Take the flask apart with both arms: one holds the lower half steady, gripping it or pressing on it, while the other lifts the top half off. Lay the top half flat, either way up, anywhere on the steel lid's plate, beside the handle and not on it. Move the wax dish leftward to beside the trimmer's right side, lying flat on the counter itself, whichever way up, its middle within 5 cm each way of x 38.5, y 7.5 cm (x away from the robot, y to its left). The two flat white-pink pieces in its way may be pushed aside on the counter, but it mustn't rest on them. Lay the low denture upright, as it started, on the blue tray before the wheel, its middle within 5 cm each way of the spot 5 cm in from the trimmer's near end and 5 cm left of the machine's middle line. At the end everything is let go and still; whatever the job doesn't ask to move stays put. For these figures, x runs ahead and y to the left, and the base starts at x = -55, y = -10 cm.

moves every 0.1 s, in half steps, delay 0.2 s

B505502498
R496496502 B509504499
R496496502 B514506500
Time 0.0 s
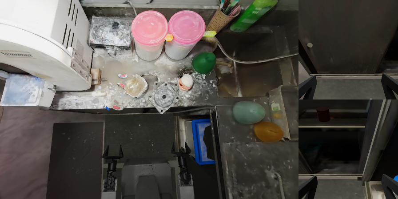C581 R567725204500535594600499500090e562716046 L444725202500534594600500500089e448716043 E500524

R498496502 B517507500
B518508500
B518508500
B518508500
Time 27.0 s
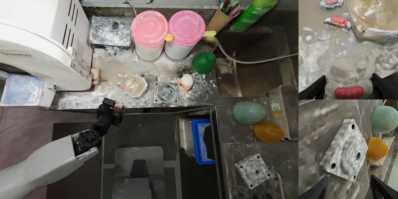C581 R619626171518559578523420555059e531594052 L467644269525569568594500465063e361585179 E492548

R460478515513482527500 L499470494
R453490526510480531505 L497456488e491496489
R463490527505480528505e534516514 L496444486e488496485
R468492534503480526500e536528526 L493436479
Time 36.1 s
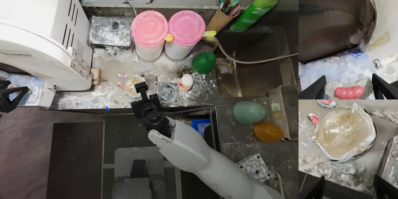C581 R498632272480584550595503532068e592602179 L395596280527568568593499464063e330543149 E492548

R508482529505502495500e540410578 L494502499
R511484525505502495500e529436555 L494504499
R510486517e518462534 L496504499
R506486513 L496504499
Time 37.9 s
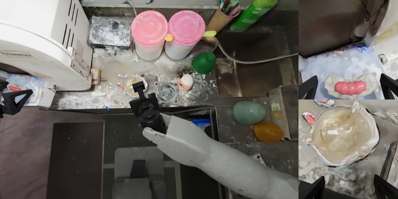C581 R497637274483584551595499532068e598588191 L393599280525571566594500465087e330542149 E492548

R480500533 L503450492
R470478552504496501500 L499438480
R463488545502494500500 L502434469
R463494545502490500500 L508438455506496499500
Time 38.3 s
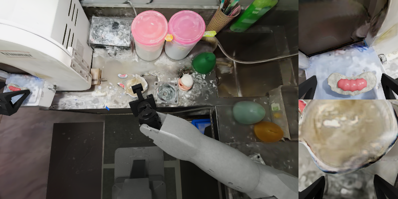C581 R495644276483585549595500533068e596588193 L393596278525571566594499466088e329540147 E492548

R461496545500486500500e470472546 L513446442508492499500
R473492538500488500500e481466543 L514458452508494497500
R485482540504482499500 L515470448506494497500
R489482540504476499500 L522474439508490497500
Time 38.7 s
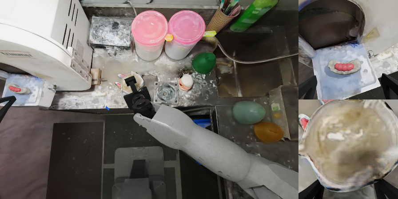C581 R488646284479585548592500539068e590586200 L394586270522568569595500469088e327532140 E492548

R494488535502478498500 L521480441508492497500
R495490539502474498500e497446541 L516486466
R489492544502466498500e494434549 L505490491
R486484552504460498500e485428554 L502490502
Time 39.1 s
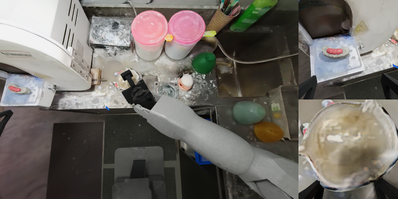C581 R485645290471585544584501553068e589579206 L397583259519565573597500474088e326524133 E492548

R488474564506462499500 L506490501
R476474568504476499500 L506490501
R468482567504488499500 L506490501
R459486558504494499500 L506492501
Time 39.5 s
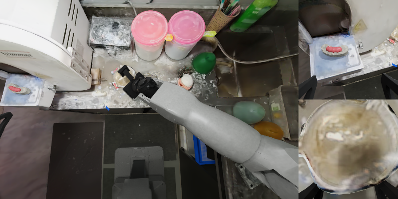C581 R483646297461585534568502574068e586569214 L397583259519565574597500475088e326523132 E492548

R461490545 L504494501
R477494527 L502496502
R489494509
R513492488502498500505
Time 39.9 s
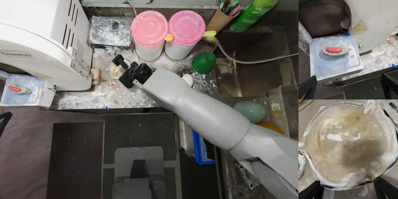C581 R477644308459585534565501576068e578566220 L397583259519565574597500475088e326523132 E492548

R531488474500500500505
R543466474500506500514
R546446478500510498512
R530454486500508498507
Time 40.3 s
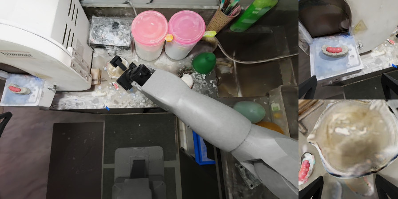C581 R477642305458584534564501577075e580566219 L397583259519565574597500475088e326523132 E492548

R528454478500506500506
R537448477500510500505
R536446467500508502500
R551450473502508502500e561464476
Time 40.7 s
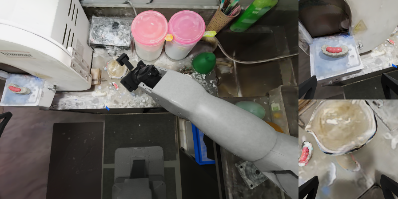C581 R485633302461585537569500572087e589563216 L397583259519565574597500475088e326523132 E492548

R561460470502508504500e567460471
R561462476504508503500
R544462494506508503500
R533474490504504501500
